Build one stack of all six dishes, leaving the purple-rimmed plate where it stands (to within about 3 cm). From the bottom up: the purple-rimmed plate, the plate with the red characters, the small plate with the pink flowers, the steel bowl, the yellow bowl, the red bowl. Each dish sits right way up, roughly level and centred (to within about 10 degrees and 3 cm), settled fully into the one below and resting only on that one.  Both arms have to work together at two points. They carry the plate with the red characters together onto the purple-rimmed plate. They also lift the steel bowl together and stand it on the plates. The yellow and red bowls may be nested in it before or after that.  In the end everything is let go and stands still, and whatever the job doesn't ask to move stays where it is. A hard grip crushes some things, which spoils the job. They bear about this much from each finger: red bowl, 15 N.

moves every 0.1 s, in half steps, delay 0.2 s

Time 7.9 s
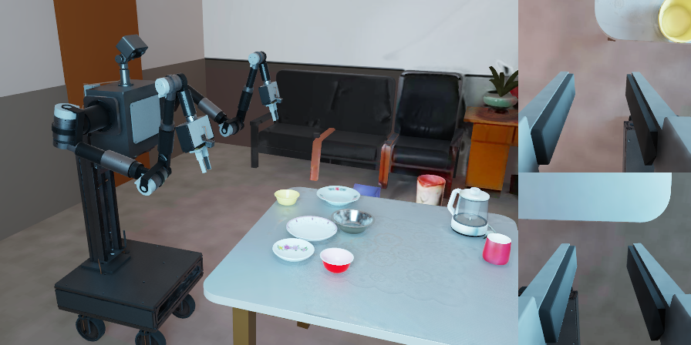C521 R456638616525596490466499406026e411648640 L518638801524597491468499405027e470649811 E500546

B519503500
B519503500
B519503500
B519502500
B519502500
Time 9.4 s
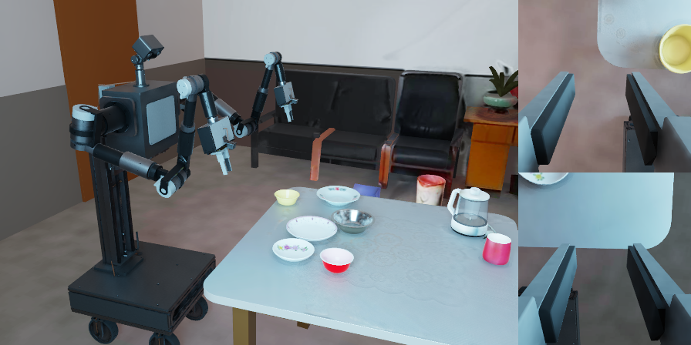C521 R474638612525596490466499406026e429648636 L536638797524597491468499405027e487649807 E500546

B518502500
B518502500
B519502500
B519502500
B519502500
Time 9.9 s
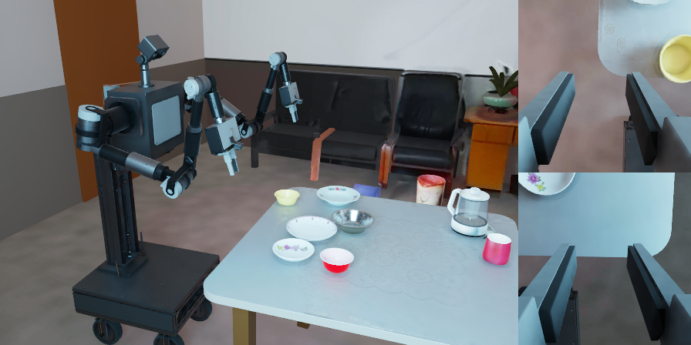C521 R479638611525596490466499406026e435648634 L541638795524597491468499405027e493649806 E500546

B519503500
B519503500
B519503500
B519502500
B519502500
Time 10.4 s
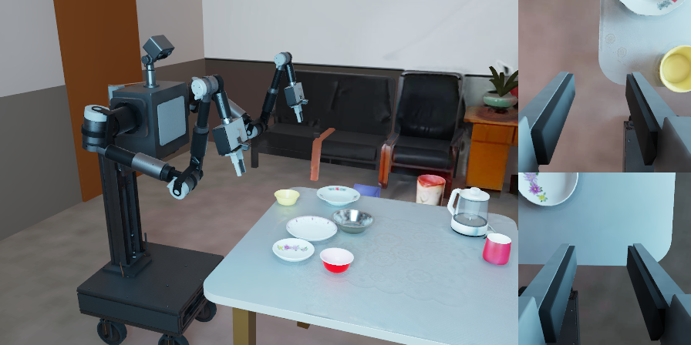C521 R485638609525596490466499406026e441648633 L547638794524597491468499405027e499649804 E500546

B519502500
B519502500
B519502500
B519502500
B519502500
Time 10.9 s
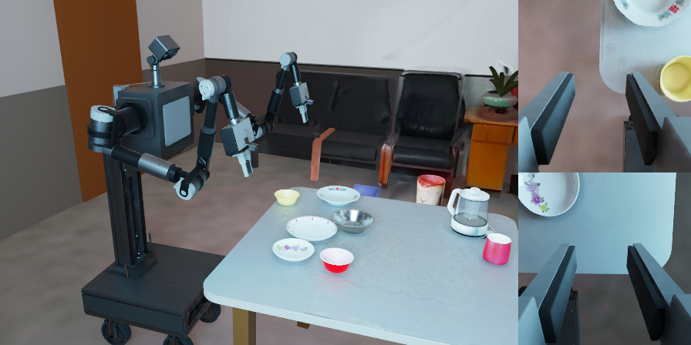C521 R491638608525596490466499406026e447649631 L553638792524597491468499405027e505649803 E500546

B519503500
B519503500
B519503500
B519502500
B519502500
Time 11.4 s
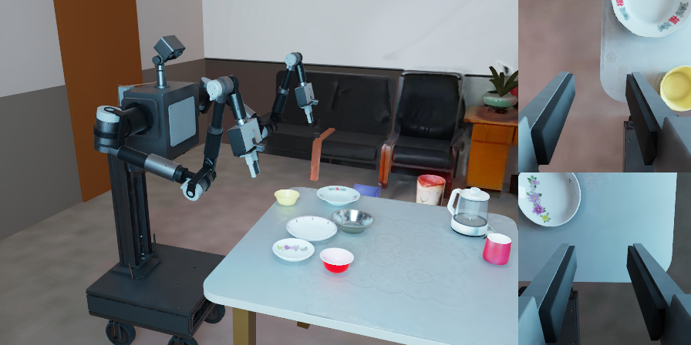C521 R496638606525596490466499406026e452649630 L559638791524597491468499405027e510649801 E500546

B519502500
B519502500
B519502500
B519502500
B519502500
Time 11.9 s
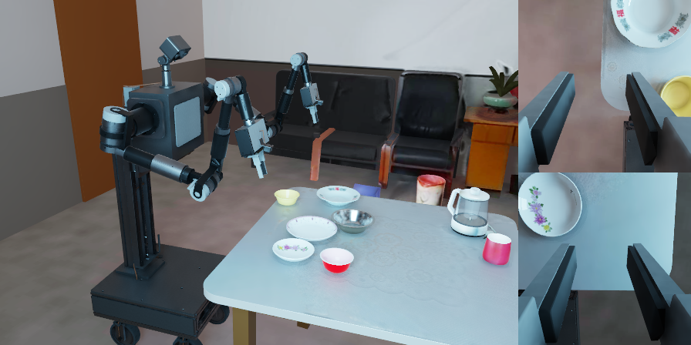C521 R503638605525596490466499406026e459649628 L565638789524597491468499405027e517649800 E500546

B519503500
B519503500
B519503500
B519502500
B519502500
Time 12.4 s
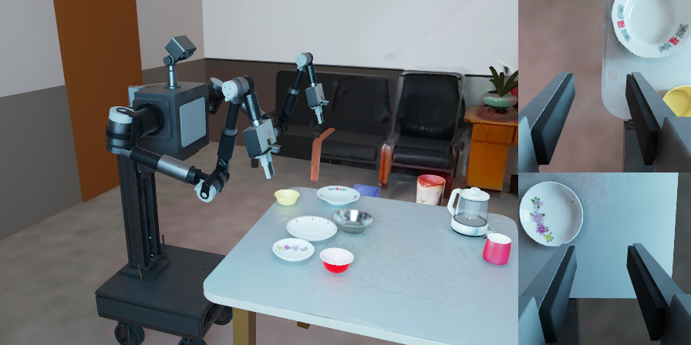C521 R509638603525596490466499406026e465649627 L571638788524597491468499405027e523649798 E500546

B519502500
B519502500
B519502500
B519502500
B519502500
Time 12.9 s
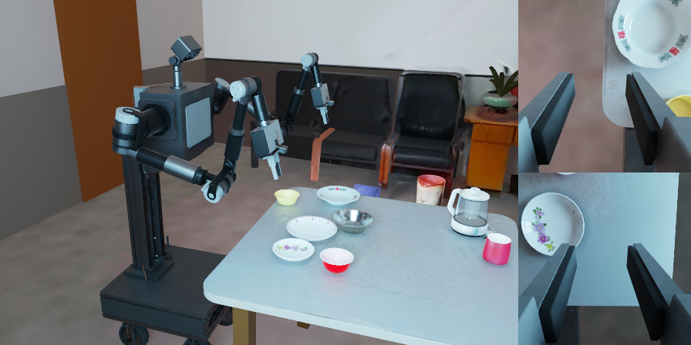C521 R515638602525596490466499406026e471649625 L577638786524597491468499405027e529649797 E500546

B519503500
B519503500
B519503500
B519502500
B519502500
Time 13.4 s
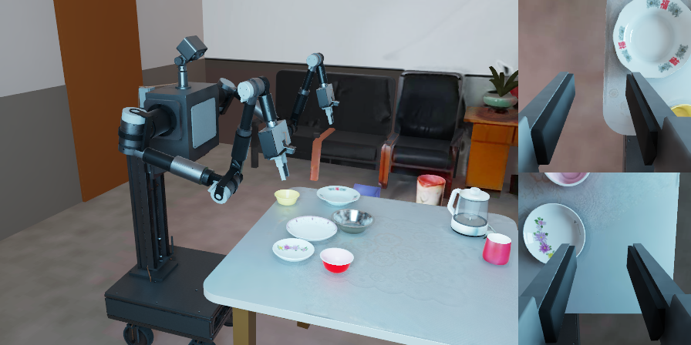C521 R521638600525596490466499406026e476649624 L583638785524597491468499405027e535649795 E500546

B519502500
B519502500
B519502500
B519502500
B519502500
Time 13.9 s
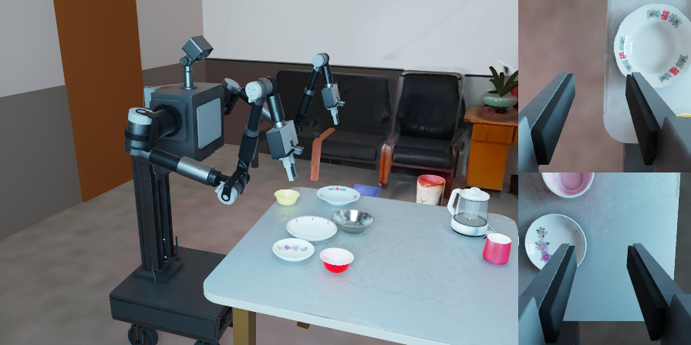C521 R527638599525596490466499406026e482649622 L589638783524597491468499405027e541649794 E500546

B519503500
B519503500
B514502500
B509502500
hold
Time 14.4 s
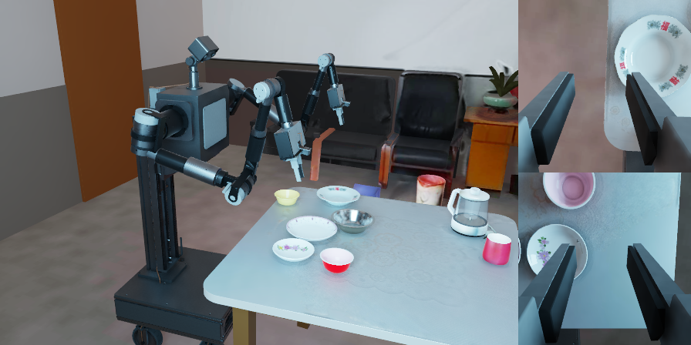C521 R533638597525596490466499406026e488649621 L595638782524597491468499405027e546649792 E500546

hold
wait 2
L504506499e499504504
L513526496499508504500e498514513
L525554494497516510500e498526526
L533580491492520513500e496536537
